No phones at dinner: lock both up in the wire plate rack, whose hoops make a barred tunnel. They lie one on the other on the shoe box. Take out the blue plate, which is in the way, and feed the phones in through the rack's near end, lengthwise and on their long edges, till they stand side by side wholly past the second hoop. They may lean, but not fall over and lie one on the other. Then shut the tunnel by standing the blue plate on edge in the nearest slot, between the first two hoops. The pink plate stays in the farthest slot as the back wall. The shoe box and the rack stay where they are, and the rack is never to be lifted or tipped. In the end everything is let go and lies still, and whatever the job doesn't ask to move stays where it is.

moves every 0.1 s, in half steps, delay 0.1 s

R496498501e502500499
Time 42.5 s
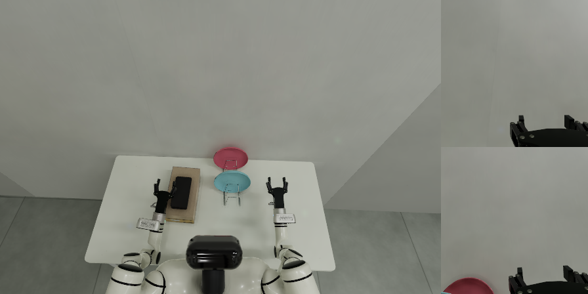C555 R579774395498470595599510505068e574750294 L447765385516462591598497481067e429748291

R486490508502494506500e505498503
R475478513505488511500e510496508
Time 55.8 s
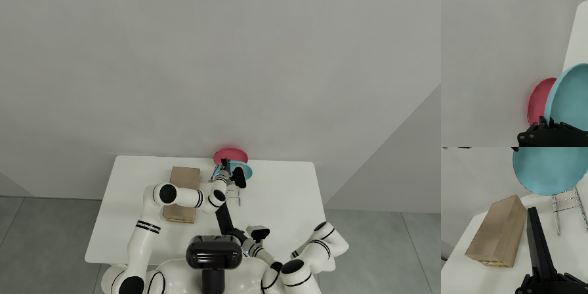C555 R520793339450557565585547523020e601723311 L520756408520553583527578444003e463679331

R570558489514500446490 L502434491
R568560490514502446490 L499440480
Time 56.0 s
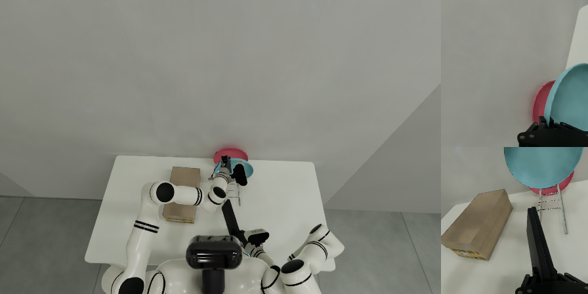C555 R528800338463563568593527525020e599728310 L520750407520553583527578444003e462675330

R551552497510502462490 L499462459
R531544498506502476490 L500476446
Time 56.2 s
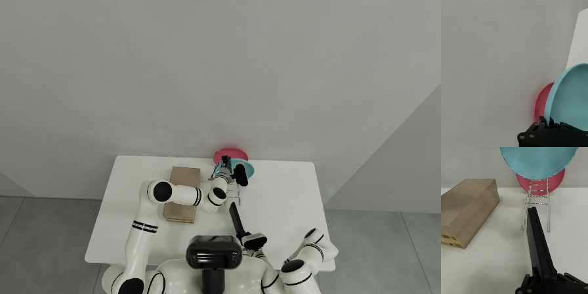C555 R535806338475565571596508526020e595733308 L520746404520553583528578444003e461671330

R514526505505500486490 L502494439
R504514505 L503498443
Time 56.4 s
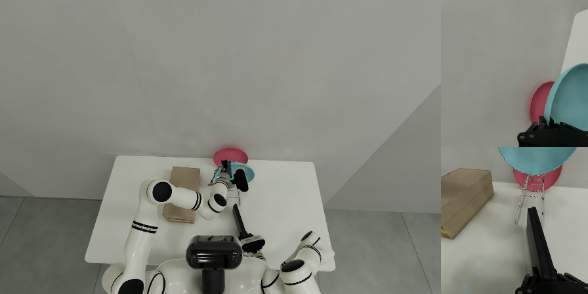C555 R538810337480566573597501526020e593735306 L520746397519553582528578443003e462669329

R499504504 L504502460
L505500474e509510502
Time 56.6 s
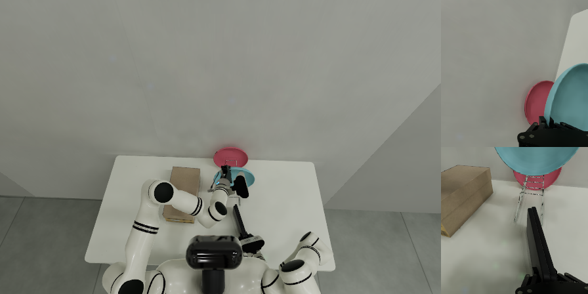C555 R538812338481566573597500526020e593736306 L520747391519553583528578444003e463669328

L502494491e502508501
L502494499
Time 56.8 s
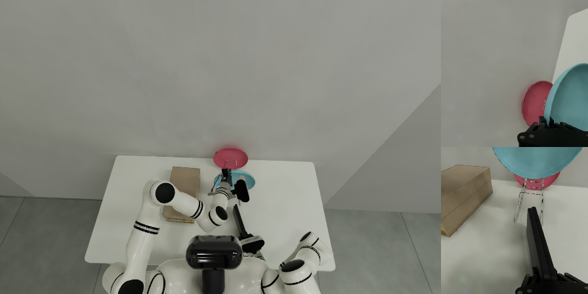C555 R538812338481566573597500526020e593736306 L520748389519553583528578444003e464670328

L501492504
L501492504
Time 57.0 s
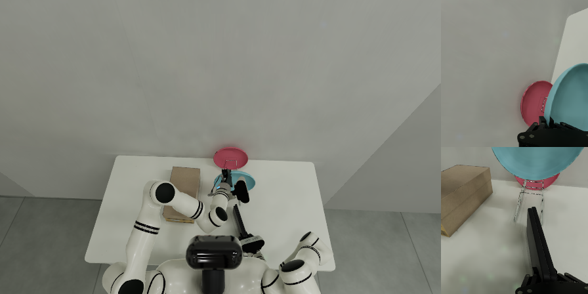C555 R538812338481566573597500526020e593736306 L520748389519553583528578444003e464670328

L502490506
L502490506
L501492504
L501496502
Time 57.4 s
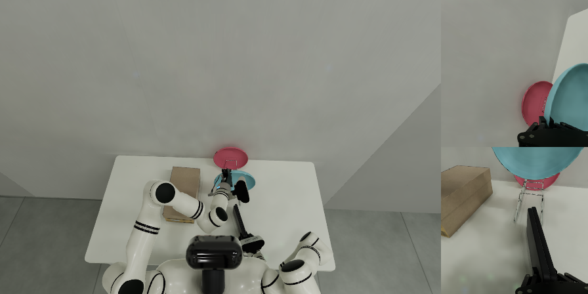C555 R538812338481566573597500526020e593736306 L520747389519552583528578444003e464670328

hold
hold
